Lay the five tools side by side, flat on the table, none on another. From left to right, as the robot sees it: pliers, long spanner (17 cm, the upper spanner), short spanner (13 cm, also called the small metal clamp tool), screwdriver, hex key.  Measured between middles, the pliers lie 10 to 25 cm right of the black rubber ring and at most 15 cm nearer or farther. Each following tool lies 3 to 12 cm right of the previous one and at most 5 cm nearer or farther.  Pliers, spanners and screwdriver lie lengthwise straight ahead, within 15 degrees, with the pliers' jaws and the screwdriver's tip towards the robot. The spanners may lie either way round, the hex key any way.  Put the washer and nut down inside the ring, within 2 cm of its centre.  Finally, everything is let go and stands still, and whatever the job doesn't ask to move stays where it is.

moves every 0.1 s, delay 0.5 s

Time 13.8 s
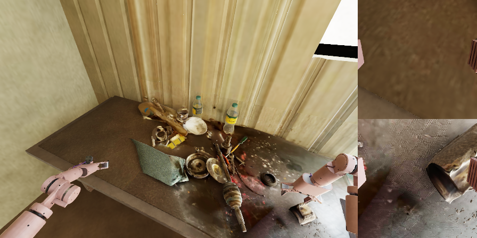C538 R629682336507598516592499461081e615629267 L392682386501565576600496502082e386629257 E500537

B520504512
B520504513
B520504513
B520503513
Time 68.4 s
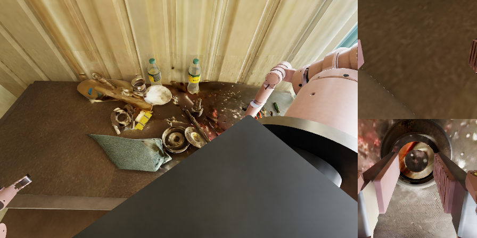C554 R592687373501600501578499563030e641581338 L325677294457565562580496560082e395624186 E465554

R501504498
R501509496
R500508497
R500506499
R500503500
hold
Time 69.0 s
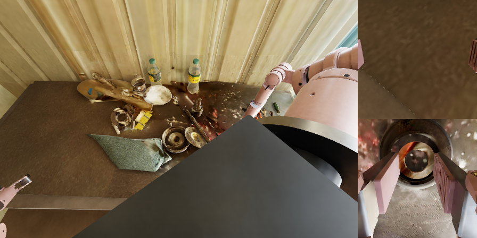C554 R591688373501600501578499563030e640583337 L325677294457565562580496560082e395624186 E465554

hold
hold
R500500500500500500514
R500500501500500500509
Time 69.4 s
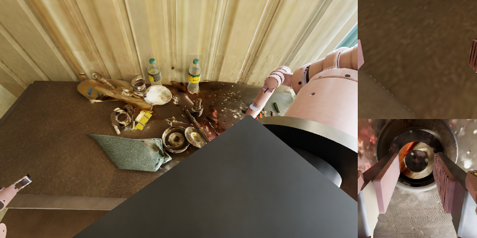C554 R592691372501600501578499563030e640584336 L325677294457565562580496560082e395624186 E465554

R500500500499500500506
hold
hold
hold
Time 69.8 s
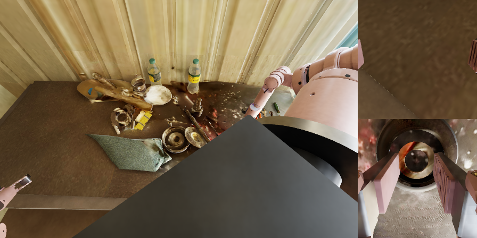C554 R592691372501600501578499563036e640584336 L325677294457565562580496560082e395624186 E465554

R499484501
R498468501
R479462510
R460462519e482503535
